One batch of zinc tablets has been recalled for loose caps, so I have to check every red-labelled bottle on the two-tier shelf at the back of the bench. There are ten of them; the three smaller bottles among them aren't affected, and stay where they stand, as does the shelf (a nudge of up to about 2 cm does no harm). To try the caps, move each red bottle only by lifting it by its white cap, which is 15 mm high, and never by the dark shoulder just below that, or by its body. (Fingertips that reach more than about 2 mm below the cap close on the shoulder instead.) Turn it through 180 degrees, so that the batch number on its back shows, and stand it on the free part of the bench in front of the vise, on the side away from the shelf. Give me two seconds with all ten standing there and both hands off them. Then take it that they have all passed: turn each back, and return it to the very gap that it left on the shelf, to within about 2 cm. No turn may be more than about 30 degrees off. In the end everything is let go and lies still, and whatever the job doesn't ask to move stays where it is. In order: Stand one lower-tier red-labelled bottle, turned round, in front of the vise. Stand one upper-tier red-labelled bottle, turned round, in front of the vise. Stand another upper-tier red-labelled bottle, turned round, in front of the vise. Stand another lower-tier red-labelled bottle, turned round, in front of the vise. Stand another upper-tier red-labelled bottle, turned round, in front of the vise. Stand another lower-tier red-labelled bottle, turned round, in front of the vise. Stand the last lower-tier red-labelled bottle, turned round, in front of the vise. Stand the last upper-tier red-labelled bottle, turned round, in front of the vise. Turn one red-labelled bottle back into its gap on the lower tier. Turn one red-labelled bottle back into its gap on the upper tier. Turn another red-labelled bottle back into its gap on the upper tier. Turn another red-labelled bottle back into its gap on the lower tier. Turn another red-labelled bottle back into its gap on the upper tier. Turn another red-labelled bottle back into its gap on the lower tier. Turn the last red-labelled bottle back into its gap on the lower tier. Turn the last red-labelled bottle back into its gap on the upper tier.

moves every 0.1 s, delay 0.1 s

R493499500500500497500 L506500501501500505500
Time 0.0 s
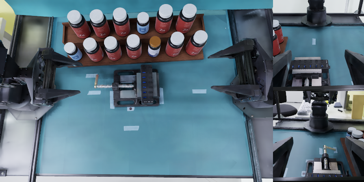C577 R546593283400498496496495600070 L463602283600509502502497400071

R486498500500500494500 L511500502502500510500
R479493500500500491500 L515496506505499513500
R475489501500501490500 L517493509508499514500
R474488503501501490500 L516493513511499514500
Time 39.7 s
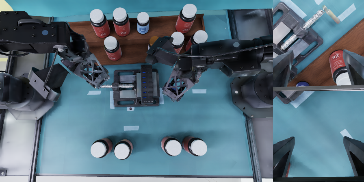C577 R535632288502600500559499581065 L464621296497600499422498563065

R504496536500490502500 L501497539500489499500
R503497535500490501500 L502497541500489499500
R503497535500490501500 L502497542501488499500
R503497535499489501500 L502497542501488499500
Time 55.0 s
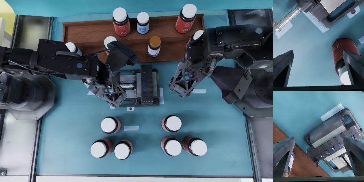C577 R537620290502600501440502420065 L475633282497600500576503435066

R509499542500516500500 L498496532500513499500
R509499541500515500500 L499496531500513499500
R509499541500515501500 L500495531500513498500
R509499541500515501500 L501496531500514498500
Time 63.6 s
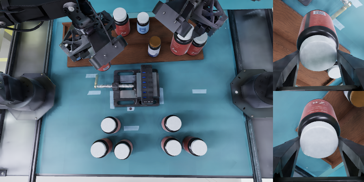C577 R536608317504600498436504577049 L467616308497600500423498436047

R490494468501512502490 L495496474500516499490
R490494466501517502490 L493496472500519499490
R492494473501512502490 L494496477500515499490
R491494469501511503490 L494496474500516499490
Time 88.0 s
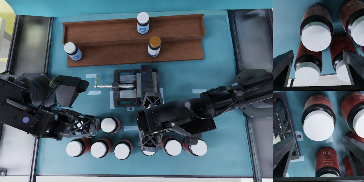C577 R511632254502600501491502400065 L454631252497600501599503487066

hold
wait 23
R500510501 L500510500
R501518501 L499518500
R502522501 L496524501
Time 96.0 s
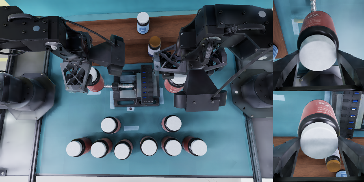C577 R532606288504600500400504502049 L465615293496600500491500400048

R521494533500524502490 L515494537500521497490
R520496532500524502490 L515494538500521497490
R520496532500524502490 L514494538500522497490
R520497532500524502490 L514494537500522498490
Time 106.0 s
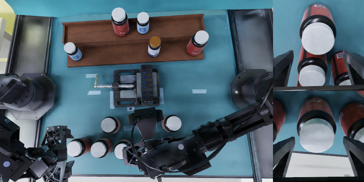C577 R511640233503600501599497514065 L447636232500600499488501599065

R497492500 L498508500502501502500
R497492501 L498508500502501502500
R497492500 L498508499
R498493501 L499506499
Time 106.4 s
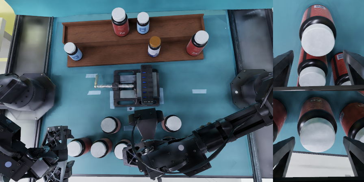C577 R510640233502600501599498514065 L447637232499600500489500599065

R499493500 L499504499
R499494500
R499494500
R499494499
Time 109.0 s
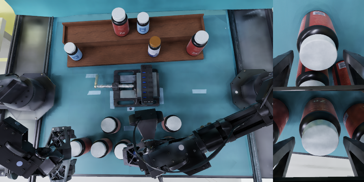C577 R510643233500600500599500514065 L446643233498600501490499599065

R500502501
hold
hold
hold
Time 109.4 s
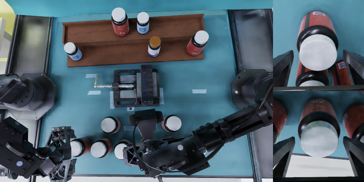C577 R510643233500600501599500514065 L446643233498600501490499599065

hold
R500500500500500500470 L500500500500499500470
R500500500500500500470 L501499500500500500470
R500500501500500500482 L500500500500500500481
R499500501500501500487 L500499499500500500489
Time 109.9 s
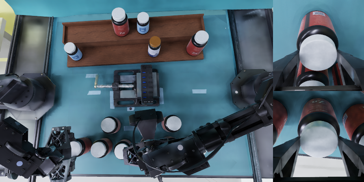C577 R510643233500600501599499514049 L446643233498600501490499599047

R500500500500500500487 L500500499500500500489
R500499500500500500487 L500500500500500500489
R500493500 L501493499
R500487500 L501487499
R499472500500492501490 L502475501500491500490
R496458499499483502490 L504464502499483498490
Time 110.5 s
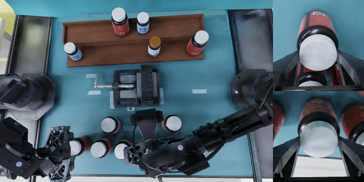C577 R511642233503600502598497517049 L445641233496600503487497599047

R496447498499478503490 L506459508498478497490
R496441498498477503490 L508459513498477497490
R497438501498477504490 L511463520498476497490
R499438502498478504490 L512465523498475497490
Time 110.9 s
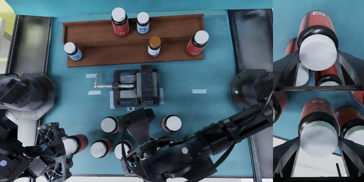C577 R510628233504600502589496545049 L446630237496600502461496592047

R502443512498478504490 L512469525498476497490
R505449521498479504490 L511472526499477498490
R503459521498486504490 L508479519499484498490
R505464527498487505490 L509480520498484497490
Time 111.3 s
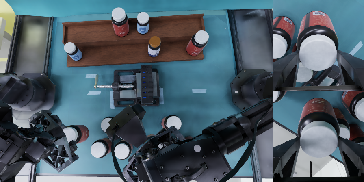C577 R512616237505600502574495567049 L449623246496600502438496578047

R508468532498484505490 L510480522498482497490
R508472527498487504490 L510482519498484497490
R508479531498487503490 L510483521499484497490
R512485535499483503490 L510483524499481497490
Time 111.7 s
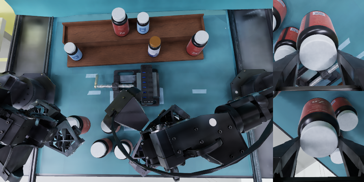C577 R514610247504600501560497580049 L451620253496600502424496565047

R510485529499487503490 L509484520499484497490
R509487531499487503490 L510485522499484497490
R511489534499483503490 L510485524499482497490
R510490529499486503490 L509487521499484497490
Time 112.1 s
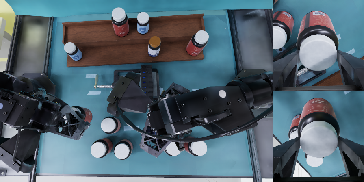C577 R518609257504600501541498591049 L454617261495600501412495548047

R510489532499487503490 L509487522499484497490
R511490535499484503490 L510487524499482496490
R509490529499487503490 L509488521499484497490
R509491531499487503490 L510489523499483497490
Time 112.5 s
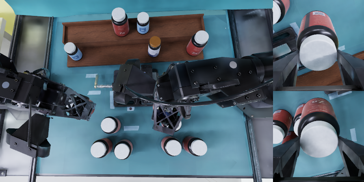C577 R521608269504600500524499597049 L456615269496600501405496530047

R511492533499483503490 L510489525499482497490
R509492527499486503490 L509492521499485497490
R510491531499487503490 L510493523500484497490
R511493534499484503490 L511494525500481498490
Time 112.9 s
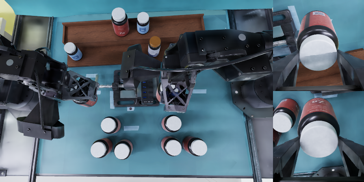C577 R525608279504600500505500600049 L458614277497600500401497512047

R509492528499487503490 L511495522500484498490
R509493531499487503490 L511496525500484498490
R511493533499483503490 L512496527500482498490
R509493526499487502490 L511496524500484498490
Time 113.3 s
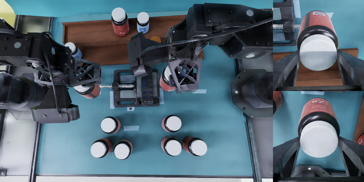C577 R528608290503600499483501599049 L460614285497600500400497491047

R509493530500487502490 L511495525500483498490
R511494532500483502490 L512495528500481498490
R509494525500486503490 L510496523500485498490
R510494530499487503490 L510496525500483498490
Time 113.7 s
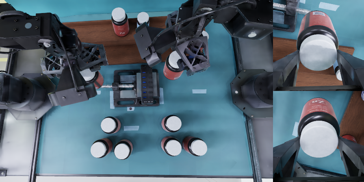C577 R531608301503600499465502594049 L463614294497600500404497471047

R510494533500483502490 L512495528500481498490
R508495526500487502490 L510496524500485498490
R509495528500487502490 L510495526500484498490
R511494531499482502490 L512495528500481498490
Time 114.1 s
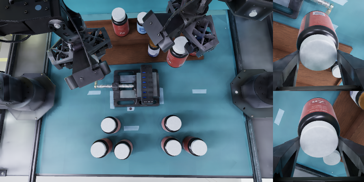C577 R534608311503600499448503585049 L465614301497600499412497453047

R508494525499487502490 L510495524500484498490
R510495529500488502490 L509495526501484498490
R509495531500483502490 L511495529501481498490
R507495524500487502490 L509495524501485498490
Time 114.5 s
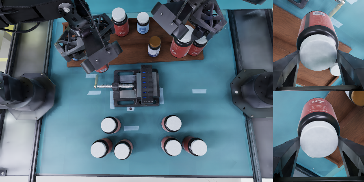C577 R538608321504600498430504571049 L468614309497600499424497436047

R507494530500488502490 L509495526501484498490
R507494533500483503490 L511494528501481498490
R505495528500487502490 L509494525501485498490
R506497531500487502490 L508499526501484498490
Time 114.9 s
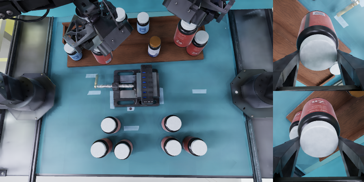C577 R542607331503600499419503558049 L471614318496600499438497422047

R507497534499483501490 L509503527501481498490
R505497528499486501490 L508502523501485497490
R507501531500488501490 L508506522501485497490
R507503534500484502490 L509512520501482497490
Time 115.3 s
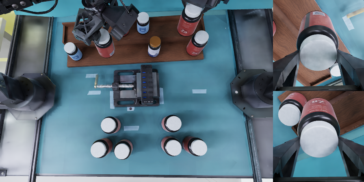C577 R545607341503600498409504541049 L472618324496600498453497412047

R504504529500486502490 L508511518501484497490
R506511530500487502490 L506514516502484497490
R505518528500483502490 L504520514501482498490
R503518522500486501490 L503518511501485498490
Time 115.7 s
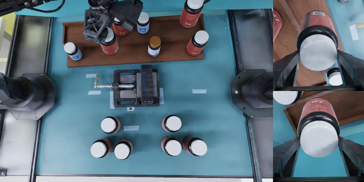C577 R548611351502600499402502521049 L475624329497600499473498404047

R503523516499487501490 L501518508501485498490
R502526509499487500490 L501519505501484499490
R500526506499487500490 L500519505501485499490
R501518504499492500490 L500512504501490499490
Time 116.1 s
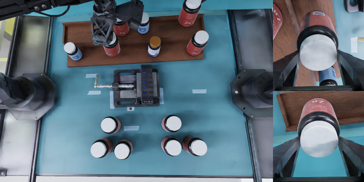C577 R549619356502600499400502504049 L475632330497600499491498400047

R501516502499491500490 L500509503501490498490
R501515501499490500490 L500509503501489498490
R500514500499490500490 L500509503501489499490
R500512499499492500490 L500507503501490499490
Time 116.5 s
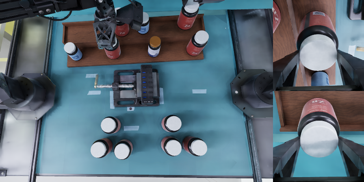C577 R549624356502600499400502492049 L475637330498600499503499400047

R500511499499493500490 L500506503501491499490
R499507499499496501490 L500502503501495498490
R499507499 L500502502
R499508499 L500503502
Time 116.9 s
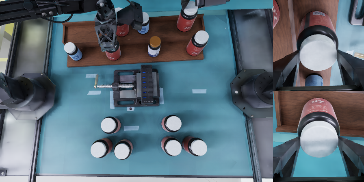C577 R549626356502600499401502486049 L474639330497600499509499400047

R499509498 L500503501
R499507498 L500502501
R499504499 L500501502
R499502499 L501502501
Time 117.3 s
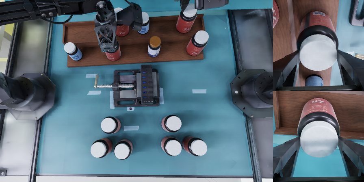C577 R549628356502600499401501486049 L474640330498600499509499400047

R499502499 L500502502
R499502499 L500502502
R499502499
hold
L500502502
L501501502
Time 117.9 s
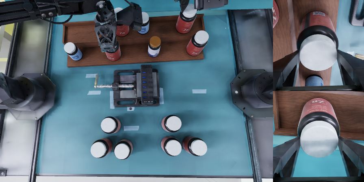C577 R549628356501600499401501486049 L474640330498600499509499400047

R500501500500500500518 L501502501500499499520
R500501500500500500518 L501502501500499499520
R500500500500500499512 L500500501501499499514
L500498501
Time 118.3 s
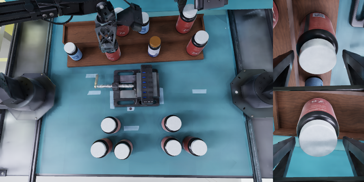C577 R549629356501600499401501486065 L475641330498600499509499400065

L500498501
L500497501
L500497501
R500489500501498500500 L500489501500498500500
R499479500501497501500 L500480501500496500500
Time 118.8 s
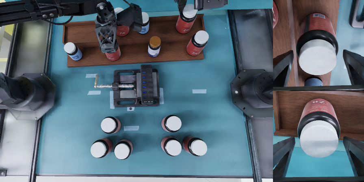C577 R549628355503600498401502486065 L474641330498600499510499401066

R496473487501492501500 L501474494501492499500
R494471474501488501500 L503471488501489498500
R493476477501490502500 L504478489501493498500
R492483472501490502500 L505482483501493498500
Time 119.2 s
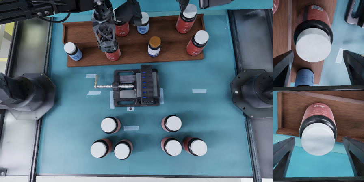C577 R548622350503600498403503476065 L473635327496600498522499402066

R493487466501488502500 L505485478502490497500
R495490471501490502500 L504487481502493498500
R494493467501489501500 L502491478501493499500
R495496464501488501500 L501493475500491499500
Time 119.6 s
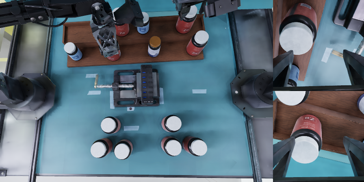C577 R546620341503600499406502466065 L475632320497600499533500406066

R495496470500490501500 L500494481501493499500
R495497467500489501500 L501495478501493499500
R495498464500489501500 L501496475500490499500
R496497471501491501500 L501496481501493499500
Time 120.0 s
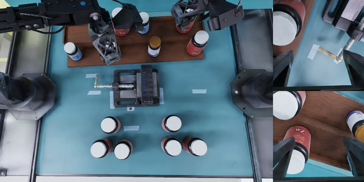C577 R544619330502600499411502454065 L474631313497600499546501411066

R495498467500489501500 L501497478501493499500
R495498465500488500500 L501497475501490499500
R496498471500490500500 L500497481500493499500
R495498468500489500500 L501497479500493499500
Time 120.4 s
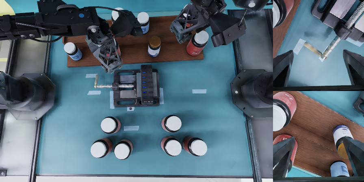C577 R542619319502600499418502443065 L475631305497600499555501416066

R496498464500488501500 L501497475500490499500
R497499471500490501500 L501497481501493499500
R496498469500489501500 L501497477501493499500
R496499467500488500500 L500498475501490499500
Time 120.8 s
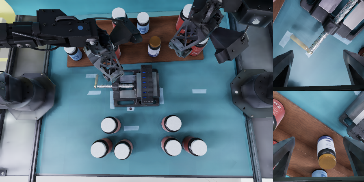C577 R540619310502600500424501435065 L475631298497600499565501424066

R495499459500485500500 L500498470501488499500
R495499455500484500500 L500498467501488499500
R495499456500484500500 L500498468500488500500
R496499457500485500500 L500498469500488500500
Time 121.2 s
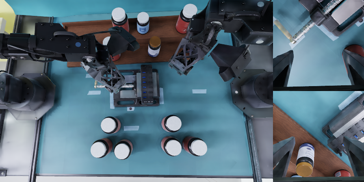C577 R538619296502600500437501422065 L475631287498600500577502436066

R495499456500485500500 L500498469501488500500
R494499457500485501500 L500498468501488499500
R495499472500490501500 L500498479501493499500
R494501471500490501500 L500500480500493500500
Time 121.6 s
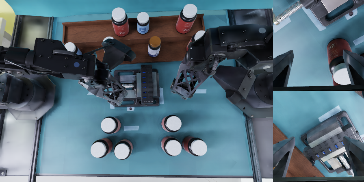C577 R537619282502600500451501413065 L475631277497600500586502449066

R492503467500488500500 L500500478500490500500
R493502471500490500500 L500500481501493499500
R492505468500489501500 L501501477501494499500
R492509467500488501500 L501503475501491500500
